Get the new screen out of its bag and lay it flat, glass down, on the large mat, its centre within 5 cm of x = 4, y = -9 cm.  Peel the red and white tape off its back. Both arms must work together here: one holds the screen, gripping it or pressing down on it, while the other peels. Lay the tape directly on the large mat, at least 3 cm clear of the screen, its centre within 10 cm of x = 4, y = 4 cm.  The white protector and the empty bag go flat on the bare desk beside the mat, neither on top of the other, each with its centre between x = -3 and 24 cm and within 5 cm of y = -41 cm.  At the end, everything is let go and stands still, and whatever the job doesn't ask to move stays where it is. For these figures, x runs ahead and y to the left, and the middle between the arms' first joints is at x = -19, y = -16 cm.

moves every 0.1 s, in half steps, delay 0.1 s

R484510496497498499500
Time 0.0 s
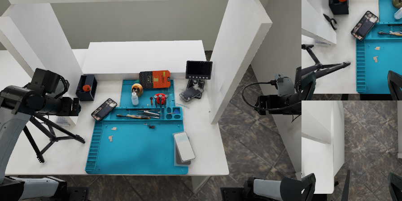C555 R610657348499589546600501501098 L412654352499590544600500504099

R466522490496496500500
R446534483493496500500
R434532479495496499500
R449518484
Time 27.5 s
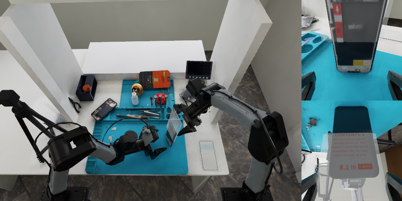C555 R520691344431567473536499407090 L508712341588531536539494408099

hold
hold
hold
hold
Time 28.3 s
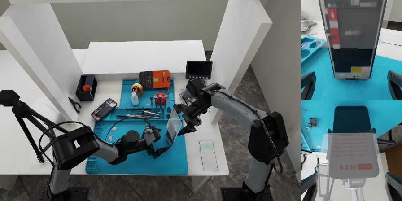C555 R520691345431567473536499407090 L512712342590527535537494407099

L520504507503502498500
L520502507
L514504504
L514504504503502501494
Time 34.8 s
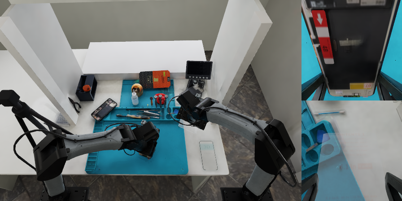C555 R546709366500588548593517468090 L489715332519597516595487471069

R554544517536466463500 L476518507471462517500
R554546517533468462500 L478518506470464516500
R556544516532468460500 L477518504471466517500
R558544515530472461500 L477520504471466517500
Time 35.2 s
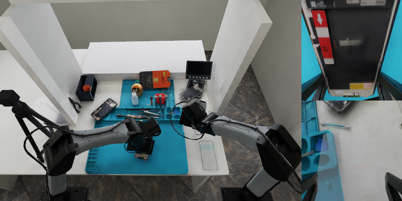C555 R549715370497574567598514489090 L483717331504600501599496487069

R555546511521478464500 L485522506477470511500
R546546508514486469500 L491524508482476508500
R538544505508490474500 L492522507487480505500
R534548503503494477500 L495520508489484504500
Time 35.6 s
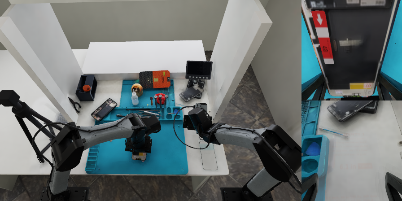C555 R552717373495565576600509499090 L481719330499600493600501496069

R534554499497498479500 L495520508492486502500
R530556496496500481500 L494524510494488501500
R526554496495502484500 L494526510494490501500
R526554496495504487500 L492532510495490503500
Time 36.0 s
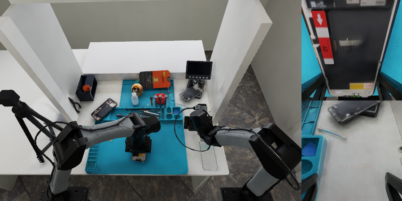C555 R553720374495563577600505502090 L481720330499599490600501500069

R527554495495504487500 L491536508493490504500
R526548494495504487500 L488534507495490503500
R525544492492504486500 L487530505496492505500
R524538493493504488500 L484526505496492505500
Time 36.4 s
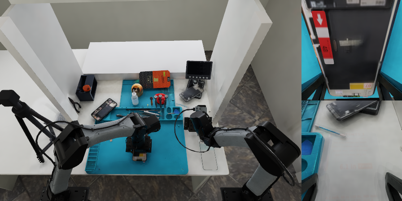C555 R554722375495563578600504503090 L481721330500599489600500501069

R524534493493506488500 L486524504496494505500
R524534493494506490500 L484524505496494505500
R524534493494506490500 L485524506497494506500
R520530495495504491500 L487520505497494506500
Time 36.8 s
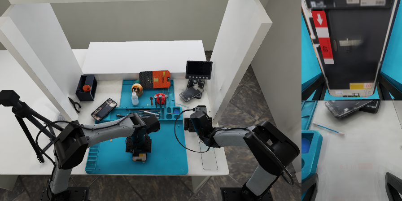C555 R555725374498564576600502502090 L480723330499599488600501503069

R512516497497504495500 L492514502
R506508499 L497506502
R503506498
R501504497
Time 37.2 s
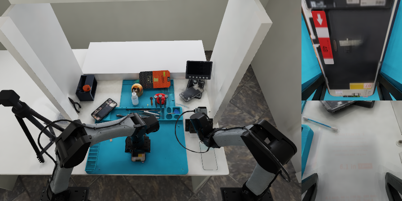C555 R557726374500564577600500501090 L479724330498599487600503504069

R501504497
R501504497
R501504497
R501504497
R499504498
R499504498
R499504498
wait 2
R499502498498500501514 L503498501501500497522
R499502498500500500509 L503498501501500497522
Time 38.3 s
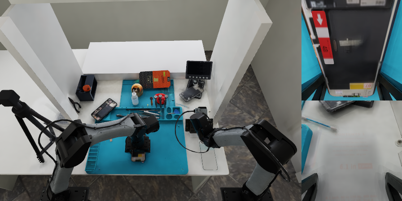C555 R557726374500565576600499500092 L479725331498599487600503504077

R498502501500500500506 L500498500500500500513
R497498502
R497498502
R497498502
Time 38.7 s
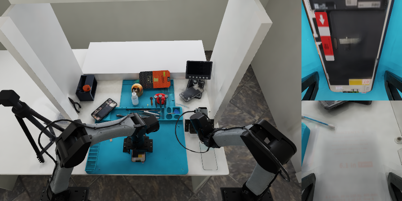C555 R557726373501565576600500499097 L479725331498599487600503504090

R495486503503496501500 L504490502502500496500
R494476506506496503500 L506480503503500494500
R491454508511496507500 L508470505505500492500
R486432511518496510500 L510460506507500489500
R460430496518486510495 L512452509509500488500
R437436477515478510495 L513444511510500485500
R437452472512478509493 L513448511511500487500
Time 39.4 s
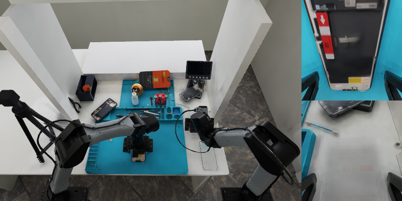C555 R553722372495563578600502505092 L480722331500599488600500504090

R429462463511474507490 L511454514509500488494
R427464459510472506490 L507460519510500489494
R416462452509468507490 L506460522510500489493
R412460452509466507490 L504460526513502490489
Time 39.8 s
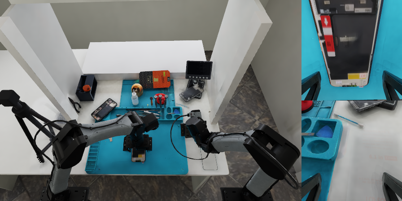C555 R543722366486563577598501517079 L480721332502599489600499506083

R413460451510466508490 L503464528513502490489
R412462450510466508490 L502468531514504492492
R438464465509474507493 L501468525512504493500
R438466465509474507490 L501470525513504495489
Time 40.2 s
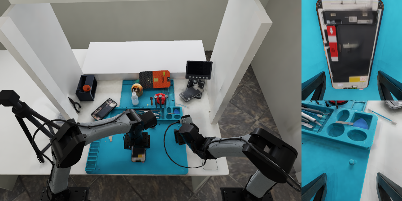C555 R531722358473562573594501534063 L479720335503600491600498506068

R429466463507472508490 L499472526513504495489
R413468451507466508491 L498472529513504495493
R433468465507474508500 L499472526513504495500
R430468467507474508490 L499474526513504495489
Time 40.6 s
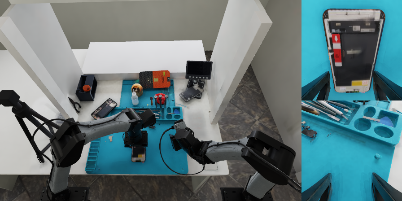C555 R523722352464562569589501546052 L478720337503600493600498507059

R420468463507472508490 L499476526513504495494
R402468456507466508492 L496476528514504496493
R422464470506474510500 L494476522512504497500
R422464470506474510490 L494478522511504498489
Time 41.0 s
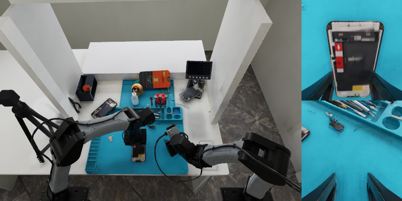C555 R513722346455563564581500558038 L477720340503600495600497507045

R416464464505472509490 L494478525511504498489
R400464452505466509492 L493480527512504497492
R421464465505474509500 L495480524512504497500
R425468463505474509490 L494482522511506498489
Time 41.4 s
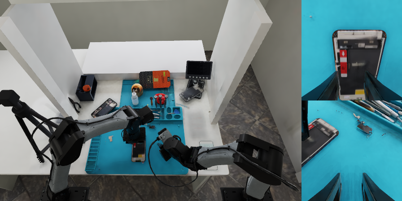C555 R503722340447562557573500568025 L476720343503600498600497507033

R419470457504470507490 L493482523511504498494
R404468447504466507492 L492484526511504498494
R425466459505472509500 L493484520511504498500
R427468459505474509492 L495484512509504499500
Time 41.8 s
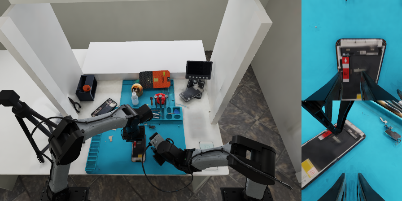C555 R494722334440562550564500577016 L475720345503600499600497507026

R427472459504474507492 L497484506507504500500
R422470458502474508500 L497484506507504500500
R438468465502478508500 L499484505506504499500
R453480475502484508500 L499484505506504499500
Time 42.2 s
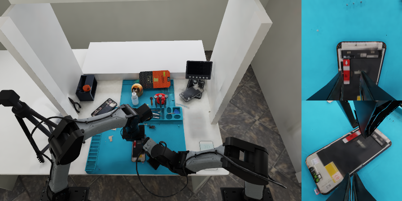C555 R486723330436563544556499583006 L475720346503600500600497506025

R460490479502488508500 L498484504506504499500
R463496480502488508500 L499484503
R462490483503490510500 L501488502
R468494482502490508500 L499496498
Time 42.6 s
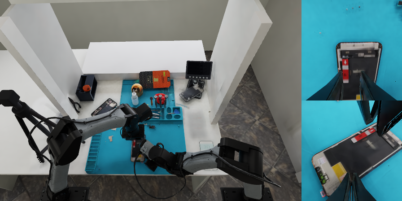C555 R483725329434561543554499584006 L475718347504600503600496505025

R475500482501490506500
R480504482499492503500 L499502498
R484510481500492500500 L501502497
R486516480500492500500
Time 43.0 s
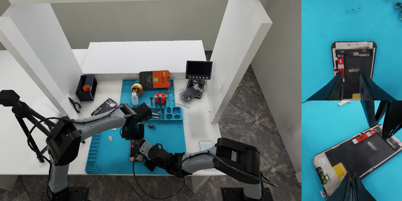C555 R481725329432559543553499585006 L475718347504600503600496505025

R489516481500492500500
R492516479499492498500
R495516480498492497500
R495516480497492495500
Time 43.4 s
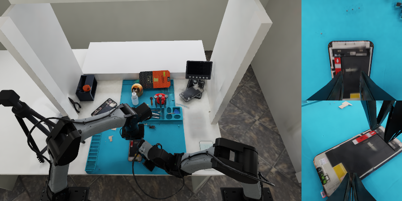C555 R480725329431558544553500585006 L475718347504600503600496505025

R497516479497492495500
R495516480498492497500
R495514480498494497500
R497516479497494495500
R497516479497494495500
R495514480497494495500
R495514480497494495500 L491504501
R496514481498494497500 L484506505498502501500
R498514480498494497500 L478506506
R498516480497494495500 L477502511498504501500
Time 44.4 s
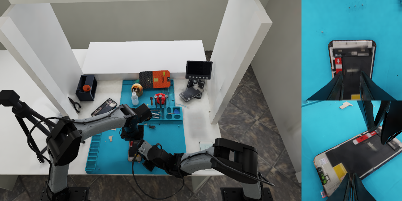C555 R480725329431557543553500585006 L473720346502600502600498504025

R498516480497494495500 L479506508497504502500
R498514480497494495500 L484512505497502502500
R498514480497494495500 L489510502
R498514480497494495500 L491514501497502502500
